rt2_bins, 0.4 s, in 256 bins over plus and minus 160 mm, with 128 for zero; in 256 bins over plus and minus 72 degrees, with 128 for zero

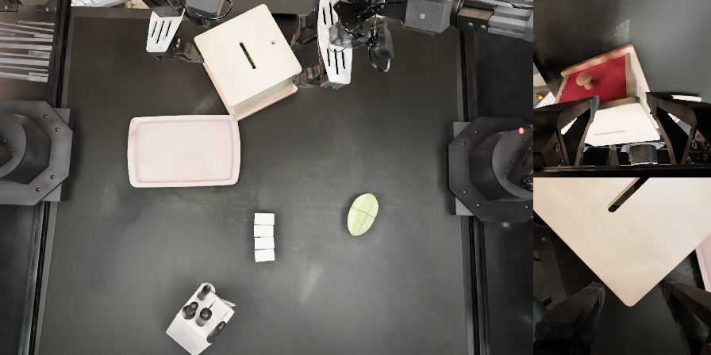R -205 -113 97, 11 45 -89, 98 -19 2, 51. L -172 61 104, 6 -47 -88, 99 13 0, 52. Camera 130 13 766, -14 0 -99, -3 100 1

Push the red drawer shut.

0 146 122 128 128 128 155 0 110 121 128 128 128 155 0
